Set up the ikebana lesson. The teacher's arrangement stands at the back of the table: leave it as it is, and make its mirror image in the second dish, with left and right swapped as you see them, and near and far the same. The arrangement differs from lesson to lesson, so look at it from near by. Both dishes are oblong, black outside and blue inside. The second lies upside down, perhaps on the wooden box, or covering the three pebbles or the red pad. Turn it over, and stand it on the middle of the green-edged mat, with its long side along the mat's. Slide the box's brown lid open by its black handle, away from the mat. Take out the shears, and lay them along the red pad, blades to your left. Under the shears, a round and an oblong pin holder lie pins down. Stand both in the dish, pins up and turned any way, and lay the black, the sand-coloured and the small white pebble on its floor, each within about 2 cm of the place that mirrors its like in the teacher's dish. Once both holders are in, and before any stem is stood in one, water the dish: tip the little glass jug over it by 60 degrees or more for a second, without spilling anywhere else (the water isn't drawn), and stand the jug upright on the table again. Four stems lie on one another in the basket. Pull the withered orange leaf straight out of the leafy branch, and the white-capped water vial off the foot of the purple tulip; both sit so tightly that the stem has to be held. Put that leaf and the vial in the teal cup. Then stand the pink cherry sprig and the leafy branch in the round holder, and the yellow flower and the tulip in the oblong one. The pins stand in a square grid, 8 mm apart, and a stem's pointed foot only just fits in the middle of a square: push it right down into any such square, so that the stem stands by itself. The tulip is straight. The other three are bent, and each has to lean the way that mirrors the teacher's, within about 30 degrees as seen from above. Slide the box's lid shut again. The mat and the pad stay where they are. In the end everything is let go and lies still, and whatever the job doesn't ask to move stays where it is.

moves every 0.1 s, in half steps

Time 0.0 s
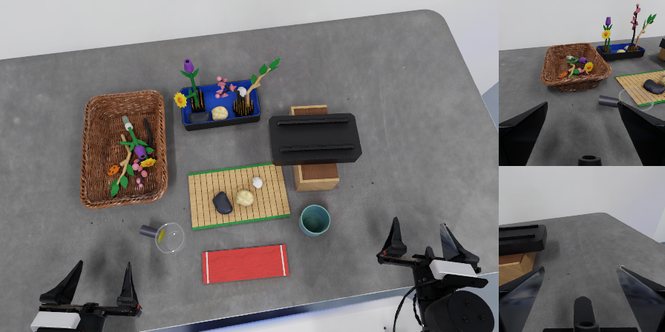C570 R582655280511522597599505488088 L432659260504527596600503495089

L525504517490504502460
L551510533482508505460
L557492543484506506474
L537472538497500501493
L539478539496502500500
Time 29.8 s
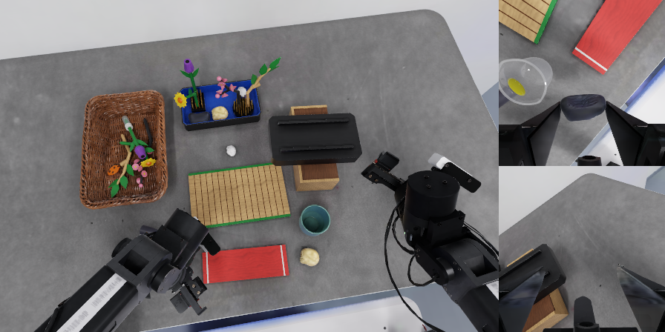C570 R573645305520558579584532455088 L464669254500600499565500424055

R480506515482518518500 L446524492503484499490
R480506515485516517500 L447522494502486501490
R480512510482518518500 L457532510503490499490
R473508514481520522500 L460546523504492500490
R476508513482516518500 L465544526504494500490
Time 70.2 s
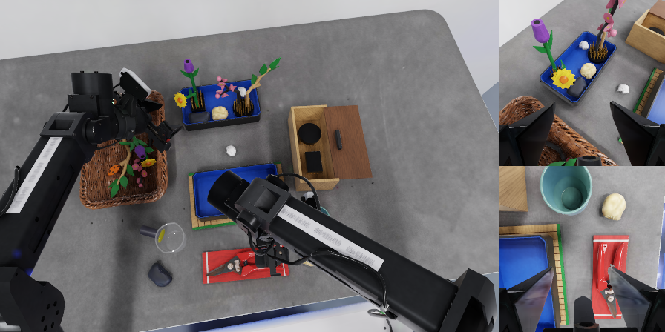C570 R511664278514599506508504400066 L457654336552570550569500428069

R530480570505498504500
R533490569505498504500
R531496568505496504500
R529500574505496504500
R515500547
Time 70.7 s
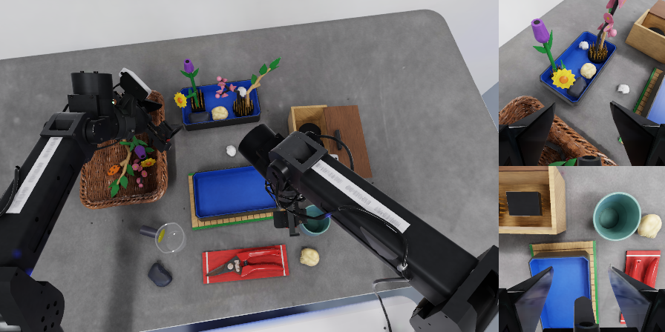C570 R519662294510599508507508401066 L457654336552570550569500428069

R516502545503496504500
R521500557505496504500
R531502575506498505500
R519502549
R513502546503496504500
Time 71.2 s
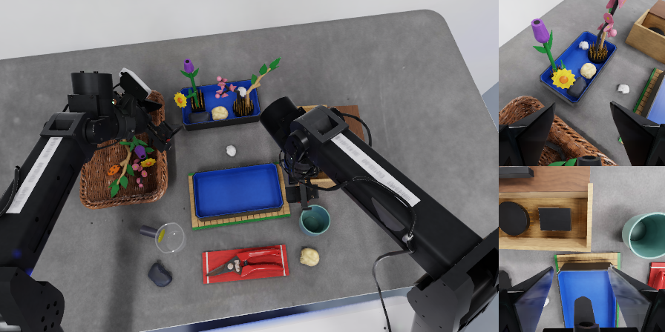C570 R524662306507599511506511401066 L457654336552570550569500428069

R519500558502496505500
R531502573504498506500
R522502546
R516502545503496504500
R517502557505496504500
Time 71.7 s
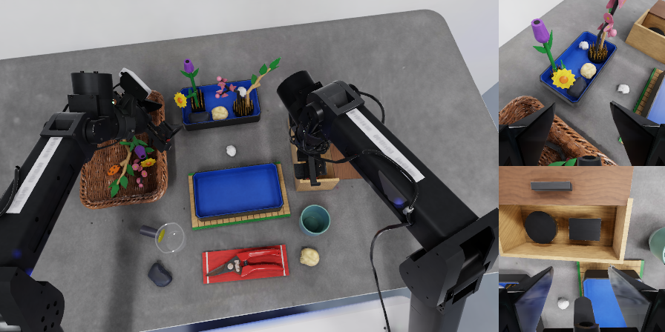C570 R528661318502599514507513401066 L457654336552570550569500428069

R528504567505498504500
R522504546
R512502535501496503500
R509502533501496503500
R515504534
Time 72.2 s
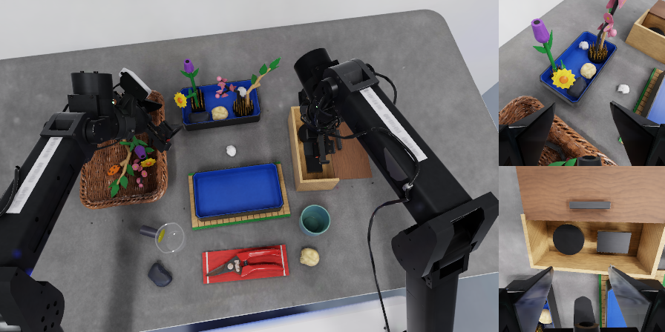C570 R534661330499599516506516402066 L457654336552570550569500428069

R515506529501498503500
R509506522
R507504519
R506504516
R507504517502498501500
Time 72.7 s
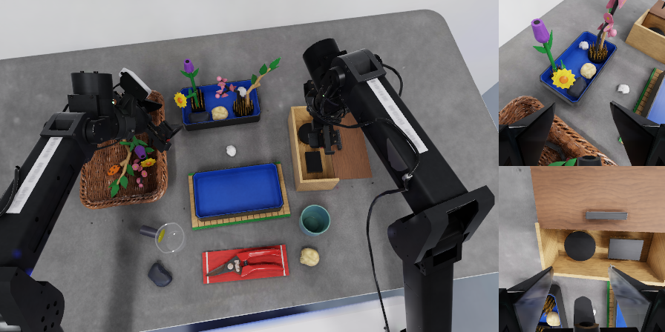C570 R536661335497599517506517402066 L457654336552570550569500428069

R507506517
R507506519
R503506512
R502506505
R501504503
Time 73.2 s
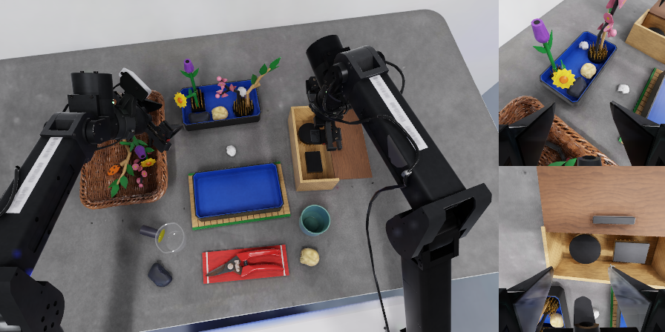C570 R537661337497598517506517402066 L457654336552570550569500428069

R500504504
R502504505
R500504504
R501504503
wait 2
R501526503495500497500
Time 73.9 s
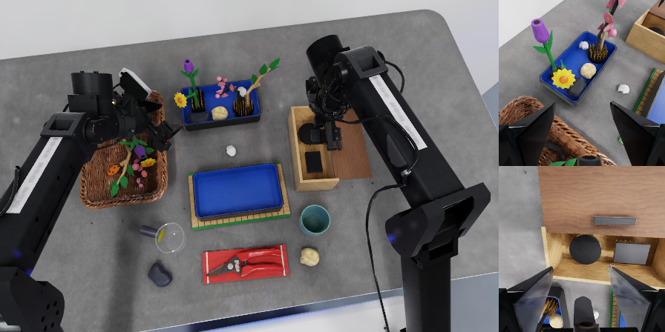C570 R537662337497599517506517402066 L457654336552570550569500428069

R500550504488500497500
R501560503488500497500
R500554500492500498500
R499542502
R498540504498500499500
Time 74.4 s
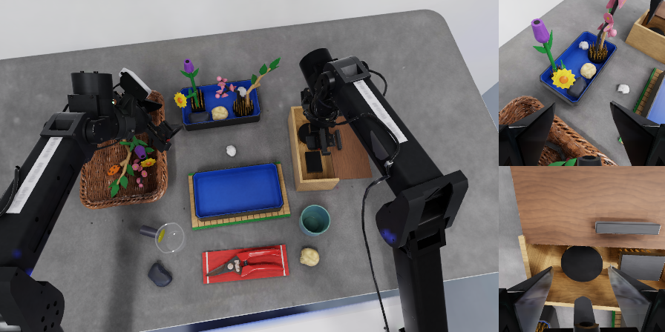C570 R537673338499599511507511401066 L457654336552570550569500428069

R500530504496500498500
R501522503493500497500
R503510499495500497500
R503504495
R502500496498500499460
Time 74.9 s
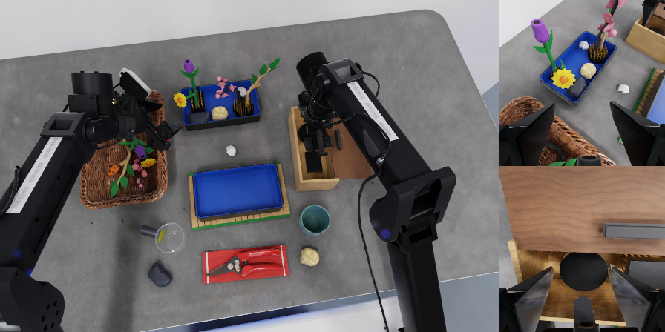C570 R536678339500600508507508401066 L457654336552570550569500428069

R502500496500500500460
R501500498500502500460
R502498501500502500460
R503498499500500500460
R501486498503500499490
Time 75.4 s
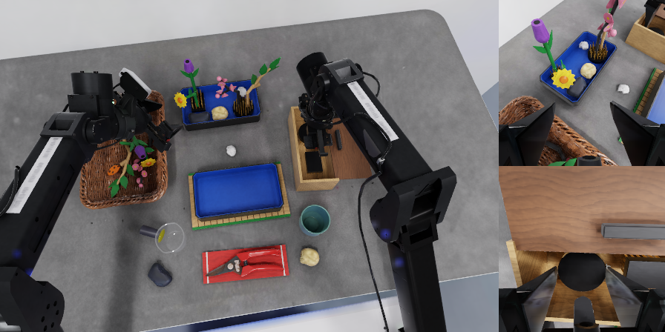C570 R537678338500600508507508401056 L457654336552570550569500428069

R501472498506500501490
R503448495508500502490
R503426495510500503490
R504414491510502503490
R504414487508502502490
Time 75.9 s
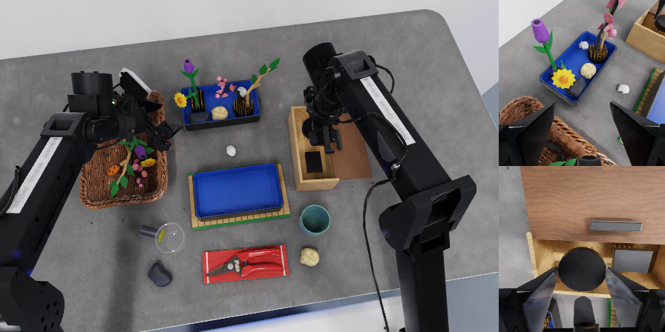C570 R537666336498599511507512401056 L457654336552570550569500428069

R503442493506500501490
R501472498
R500490500
R499492502
R499492502
R499492502
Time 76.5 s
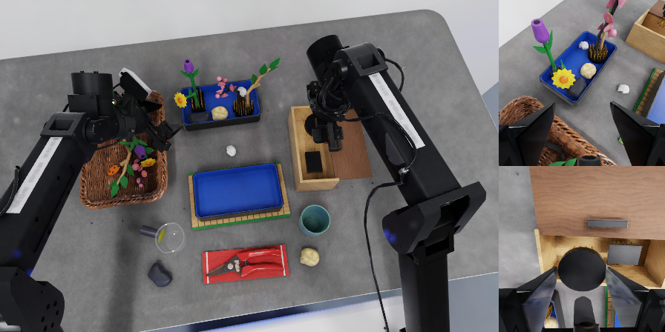C570 R538661335498599513507513401056 L457654336552570550569500428069

R499492502
R499494502
R499496502
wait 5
R492492485502496510490 L494476484498502495500
R483484472504490520490 L491450469496502489500
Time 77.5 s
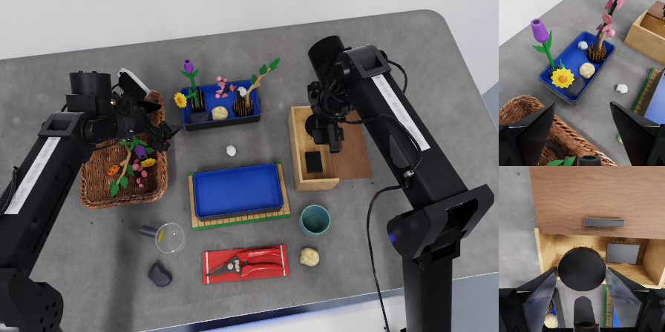C570 R537660333495599514507514401057 L457652335553569549569498428069

R473476465505488527490 L487432458494504484500
R480488481502490519490 L492456470496504489500
R481490480502490519490 L493460468494504490500
R479490470503488521490 L492452461493502488500
R474480463503486526490 L489432455494504486500
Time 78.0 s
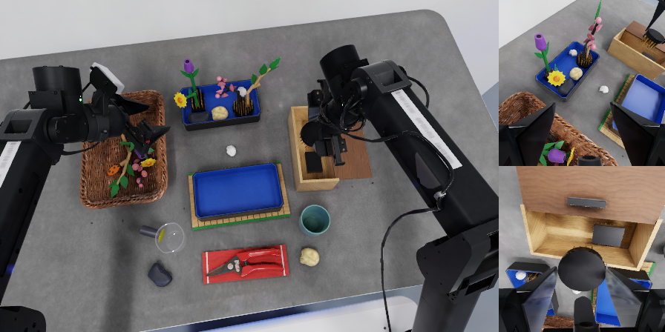C570 R533655326479597516512519403057 L454639327560565546567489427069

R466474464505484531490 L492430452493504481500
R466476459504484533490 L496440445492504480500
R471480464504484529490 L500452449491504482500
R469476463505484531490 L505456444490506480500
R465474457506482534490 L509460435487506476500
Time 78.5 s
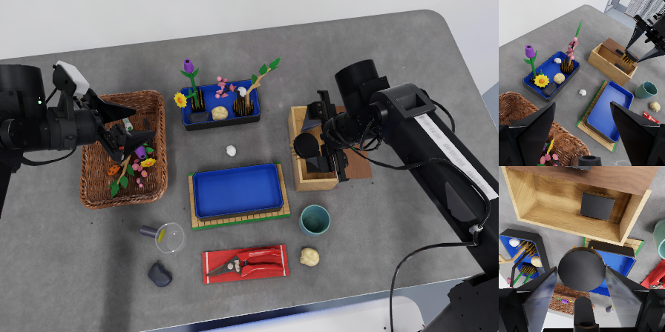C570 R528650316458589516518525405057 L453626316571558541563476426069

R470476466504484529490 L508468446490504480500
R467472466505484531490 L516476443491506478500
R465472458506482534490 L521482433488506474500
R469474463505484531490 L519482442491504478500
R467470466505484531490 L522486444492504476500
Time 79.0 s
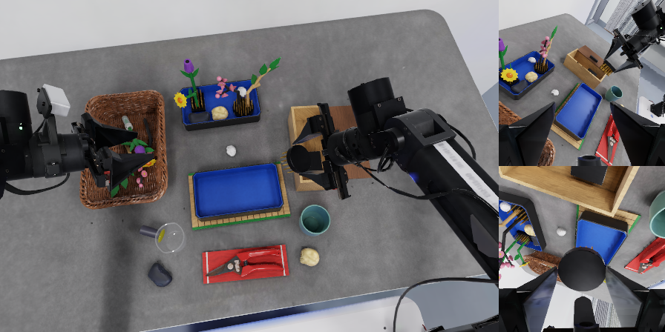C570 R523644307440579514521532408057 L457621302581547534554459427069

R465470461506484534490 L529494436489506472500
R467470462505484531490 L526494442491506473500
R464468460506482534490 L528492442492506474500
R464466456505480536490 L533492436492506471500
R467466458504482533490 L531490444492506474500
